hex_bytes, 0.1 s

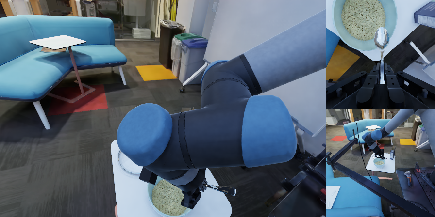R 140 379 213, 52 82 23, 26 -41 87, 7. Camera 543, 6 59 81, 99 -11 0

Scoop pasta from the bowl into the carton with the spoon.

8547EA84278271F767FE9
